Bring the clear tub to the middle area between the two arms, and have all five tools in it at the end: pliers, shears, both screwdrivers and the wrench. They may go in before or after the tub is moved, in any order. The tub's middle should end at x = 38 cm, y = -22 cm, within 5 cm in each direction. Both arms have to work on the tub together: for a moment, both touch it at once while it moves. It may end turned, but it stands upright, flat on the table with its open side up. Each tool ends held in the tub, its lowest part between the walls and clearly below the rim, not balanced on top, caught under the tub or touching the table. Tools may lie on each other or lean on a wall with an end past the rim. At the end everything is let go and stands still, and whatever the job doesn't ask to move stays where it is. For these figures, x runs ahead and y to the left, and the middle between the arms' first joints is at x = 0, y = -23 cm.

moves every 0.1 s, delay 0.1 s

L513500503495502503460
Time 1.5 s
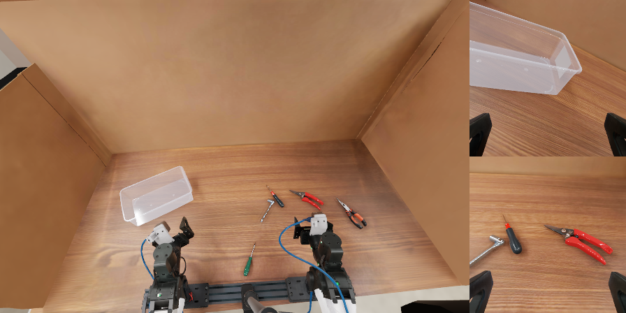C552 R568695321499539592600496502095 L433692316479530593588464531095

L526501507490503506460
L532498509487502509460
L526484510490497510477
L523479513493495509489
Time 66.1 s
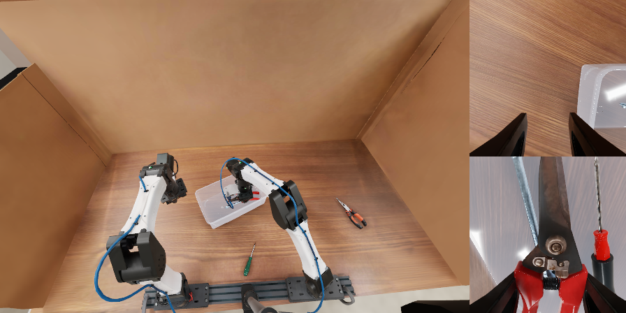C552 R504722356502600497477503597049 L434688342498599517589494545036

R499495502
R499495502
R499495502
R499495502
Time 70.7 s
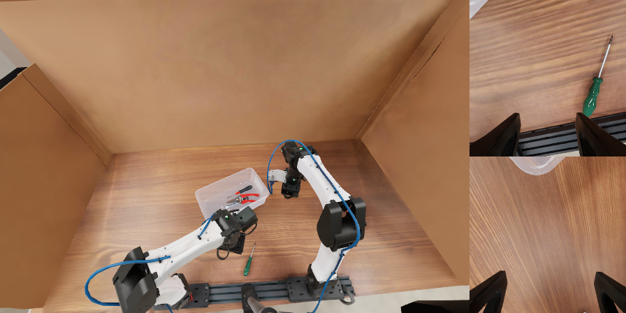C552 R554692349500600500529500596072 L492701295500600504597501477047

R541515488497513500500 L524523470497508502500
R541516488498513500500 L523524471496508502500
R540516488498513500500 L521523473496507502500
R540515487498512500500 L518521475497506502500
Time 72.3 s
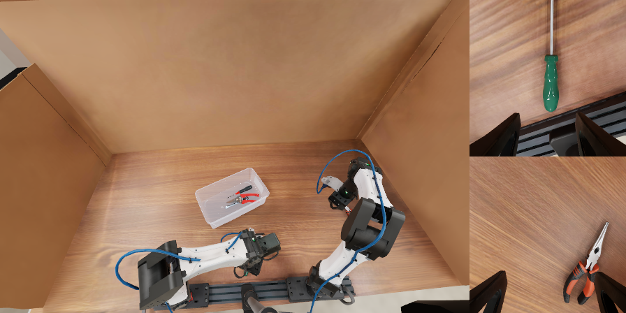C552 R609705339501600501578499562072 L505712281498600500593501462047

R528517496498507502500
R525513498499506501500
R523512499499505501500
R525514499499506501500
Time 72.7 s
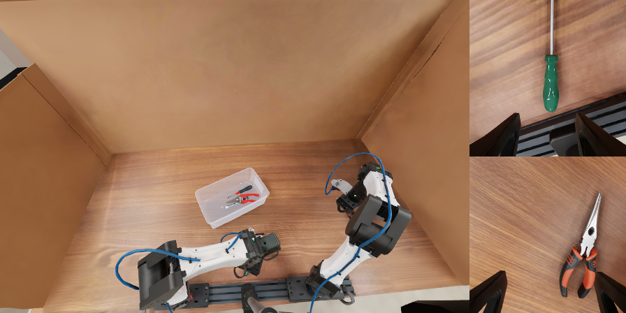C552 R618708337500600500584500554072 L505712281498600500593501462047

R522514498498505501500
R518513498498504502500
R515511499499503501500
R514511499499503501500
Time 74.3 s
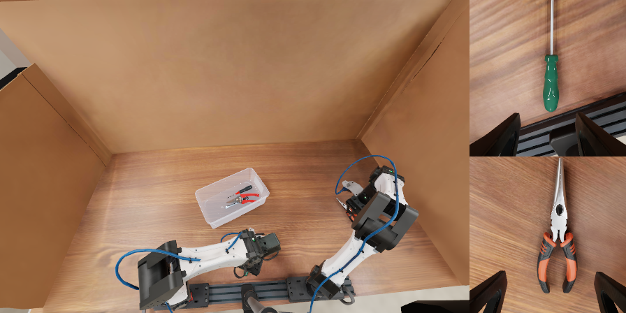C552 R629712336499600499589501545072 L505712281498600500593501462047

R501501500
hold
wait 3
L500511499
L500521499
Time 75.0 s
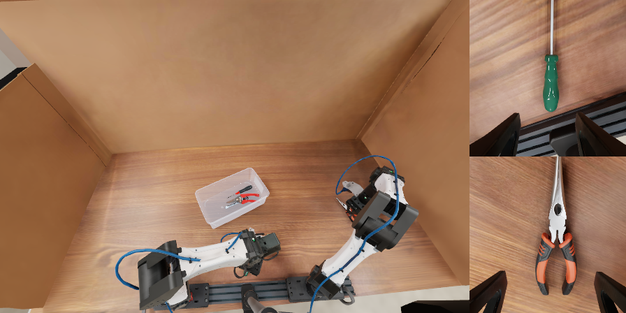C552 R630713336499600499590501544072 L506712282499600500593501462047

L498520498
L497519497499499503500
L499516498
L499516498
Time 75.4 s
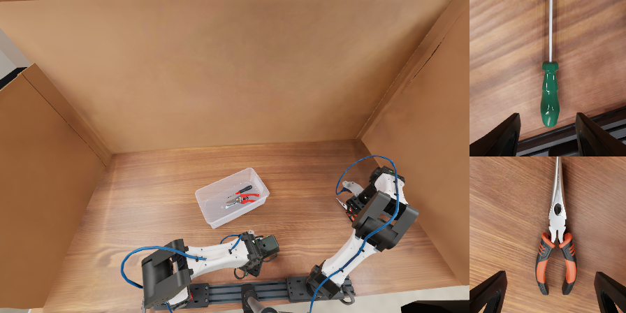C552 R630713336499600499590501544072 L506719281499600500593501462047

L498514498
L498511498
L499509499
L501509499
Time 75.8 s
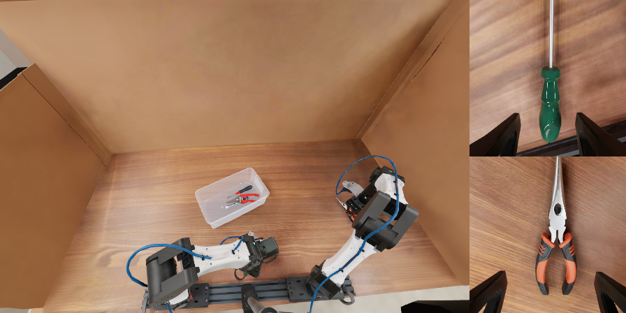C552 R630713336499600499590501544072 L506723281499600500593501462047

L502509500
L501510500
L500508499
L499505499
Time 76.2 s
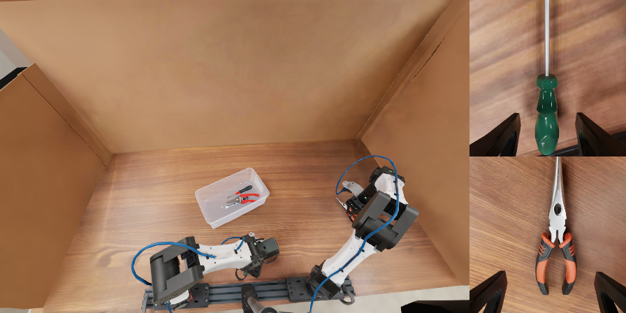C552 R630713336499600499590501544072 L506725281499600500593501462047

L499502499
hold
hold
hold
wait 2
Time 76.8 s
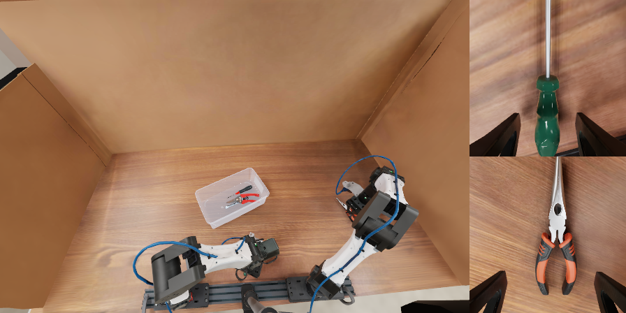C552 R630713336499600499590501544072 L506726281498600500593501463047

hold
hold
hold
L500500500500499500460
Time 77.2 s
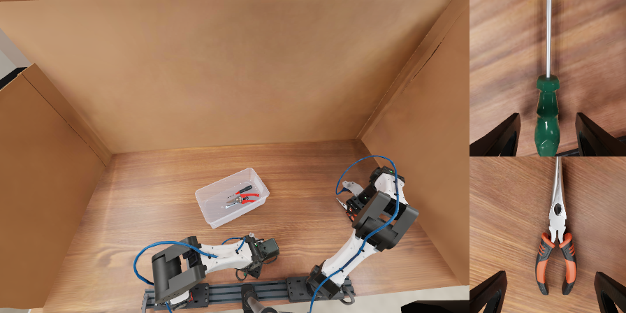C552 R630713336499600499590501545072 L506726281498600499593502463047

L500500500500499500460
L500500500500500500475
L500500500500500500482
L500500500500500500482
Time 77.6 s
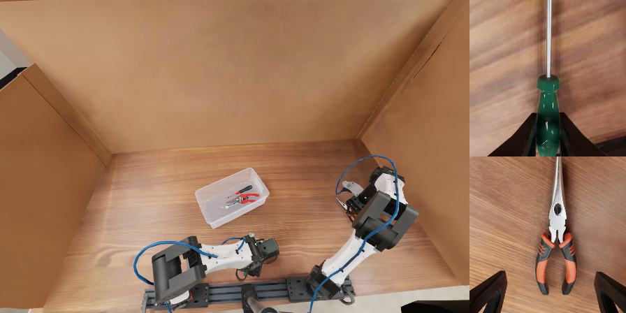C552 R630713336499600499590501545072 L506726281498600499593502464019

L500500500500500500482
R502511499 L500488500
R504523498 L500476500
R502534497 L502463504501501498490
R497541494497500503500 L511451511502502493490
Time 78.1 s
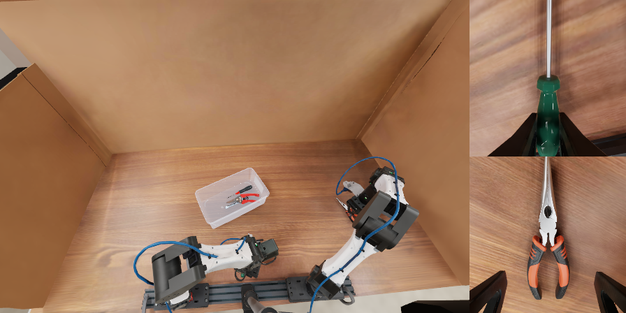C552 R632715337501600501590498544072 L503725280492600497593506464019

R496536496497500503500 L510449521504505492490
R497529498498500502500 L503454529504508493490
R498518498 L496460536505510495490
R497511497 L493461539506512495490
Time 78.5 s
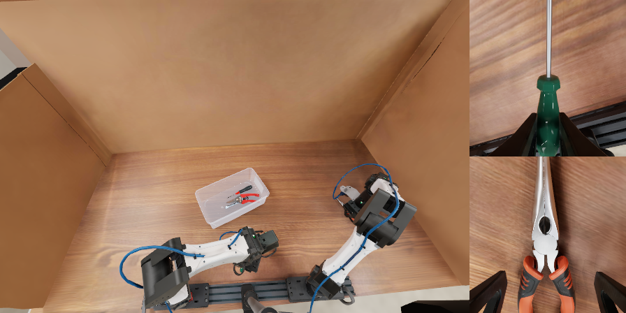C552 R632725337500600500590500544072 L502713284493600497592505461019

R496508496 L492461540507514496490
R497507496 L491461541507515496490
R497507496 L491461542507516497490
R496507497 L489461542508516497490
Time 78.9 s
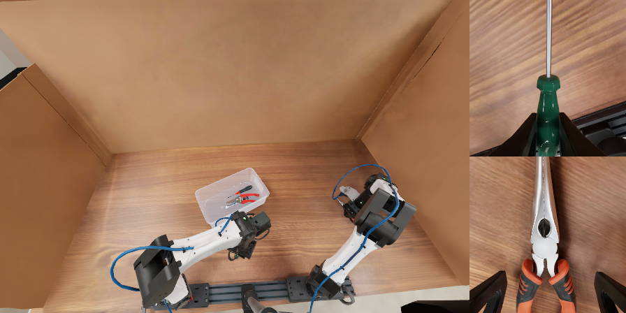C552 R632726337500600500590500544072 L497705294493600498588505454019

R497506497 L488462542508516497490
R498504498 L486462541508516498490
R499502500 L485465543508516499490
L484470544508517500490
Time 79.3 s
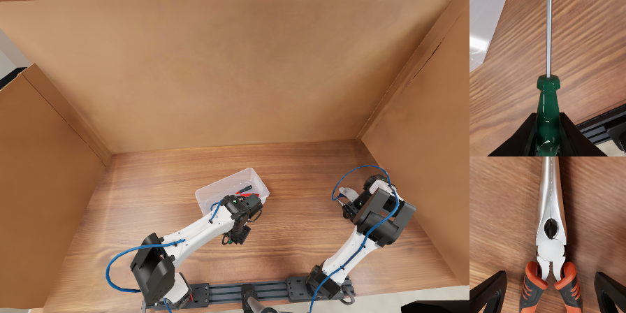C552 R631727336499600499590501544072 L492696305494600502583506444019

L481479545507518501490
L479486545506518502490
L478491545506518504490
L479491546506518504490
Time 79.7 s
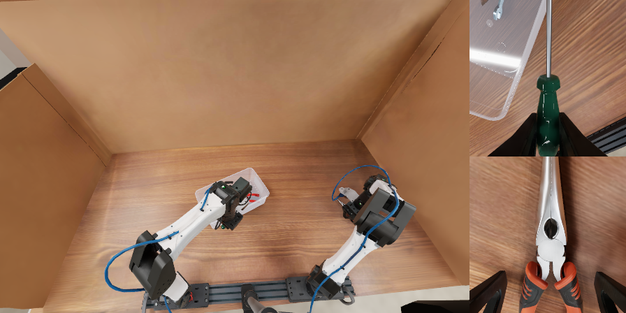C552 R631727336499600499590501544072 L486692317494600506575509435019

L480493547506518503490
L480494548507518503490
L481502545506517503490
L482509542506517504490
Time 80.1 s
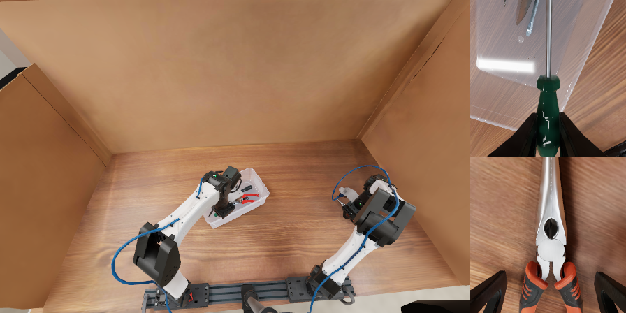C552 R631727336499600499590501544072 L479693329492599510565512425019

L483516538505515504490
L482520534504514504490
L480525530502513505490
L478529526501513506490
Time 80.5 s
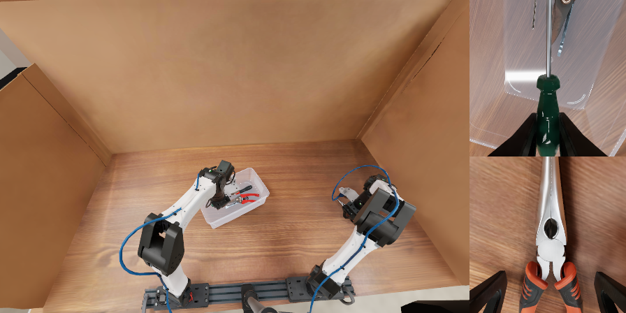C552 R631727336499600499590501544072 L475699342493598516556518419019

L479531524501512506490
L480529521500511506490
L484521514500509505490
L488520508500506504490
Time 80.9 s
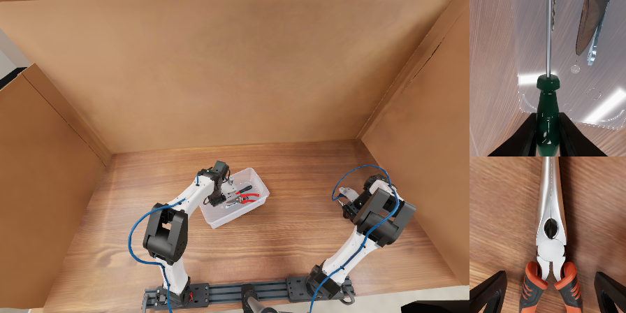C552 R631727336499600499590501544072 L470710349491598518547520414019

L491518504500504503490
L492518502499503502490
L492517501
L492510502
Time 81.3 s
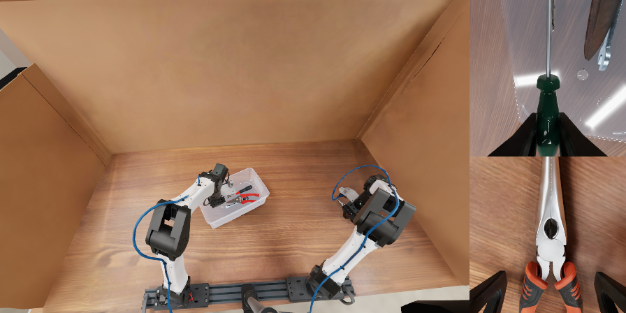C552 R631727336499600499590501544072 L469716350490598518544521412019

L493508502
L494508502
L494510502
L493511501
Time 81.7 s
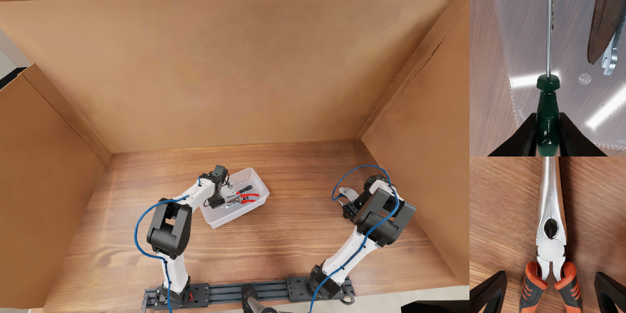C552 R631727336499600499590501544072 L469719351490598519543521412019

L494510501
L494508501
L494505501
L494503502
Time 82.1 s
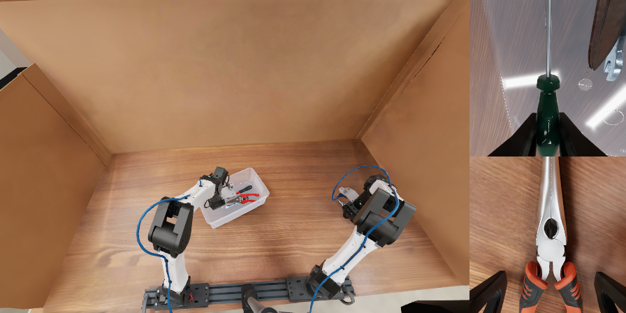C552 R631727336499600499590501544072 L469721350490598518543521412019

L494501502
L494501502
L494501502
L494501502
L495501502
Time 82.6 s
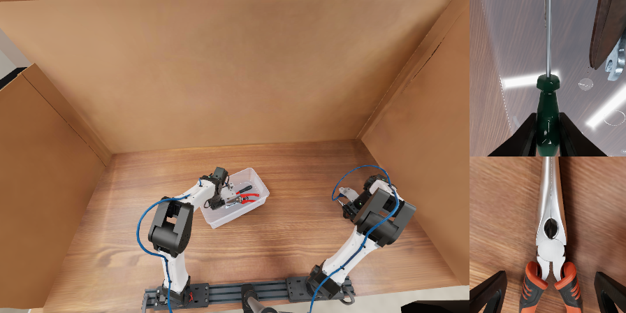C552 R631727336499600499590501544072 L469722350490598518543521412019

L497501501
hold
hold
hold
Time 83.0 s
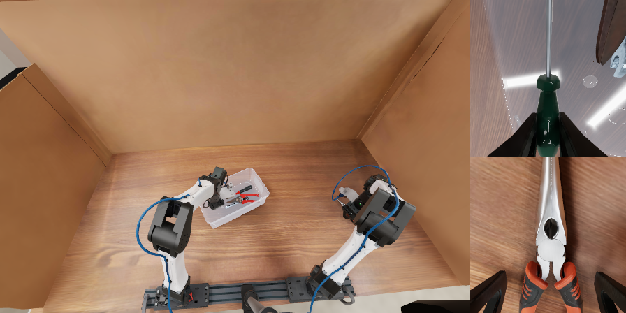C552 R631727336499600499590501544072 L468722351490598518542521412019

R499501500500500500460 L499500500501500501516
R499501500500500501460 L499500500501499500516
R498501499499500501460 L500499500500500500513
R499501499499500501460
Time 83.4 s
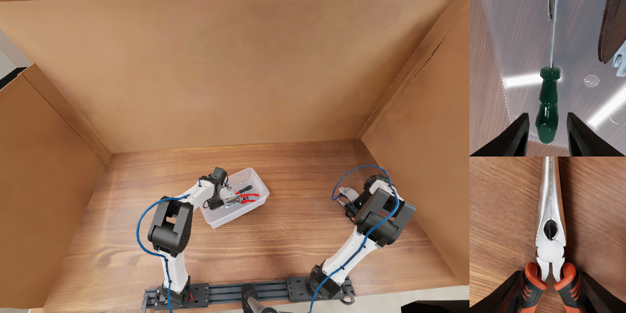C552 R632727336500600499590501544046 L468722351489598518542521412033

R499501499499500501460
R500501500500500500460 L501498501
R500489500 L501485501
R499477500 L500472501
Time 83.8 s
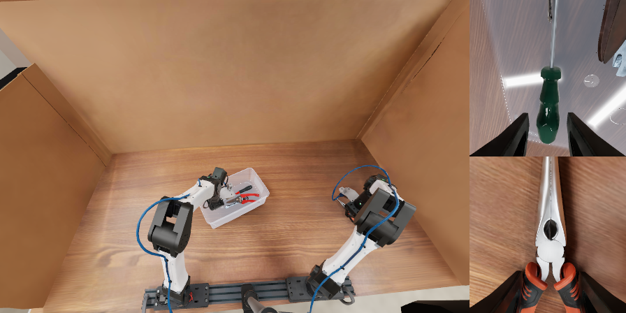C552 R632727336500600499590501545046 L467722350489598518542521412033

R496464502500499500490 L500458504
R498452509503497497490 L500447511506500498500
R492449517506494494490 L497440512508500497500
R482449521508490493490 L495439511508500497500
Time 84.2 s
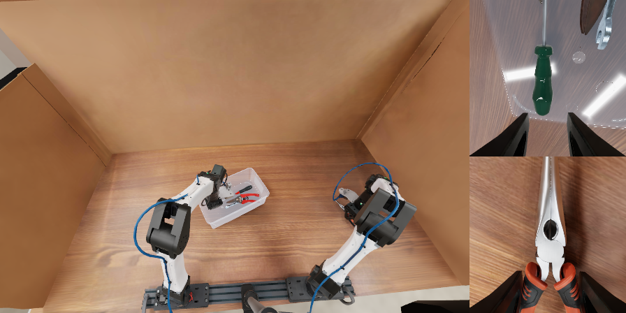C552 R628723332493599492589510544046 L466715348487598512542517411033

R472452524509487493490 L494440509507500497500
R466457522508486494490 L494442508507500497500
R462464516506486496490 L490445506507501497500
R459468511504486497490 L485447504507501497500
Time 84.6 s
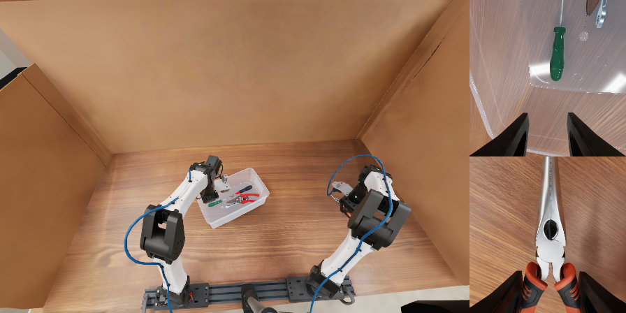C552 R619714338497600495583505555046 L462701348487598513543517411033

R459469511504486497490 L476458501507501497500
R459468511505486497490 L470468499507501497500
R459468512506486497490 L465478494505502498500
R459468511506487497490 L464486488503503498500
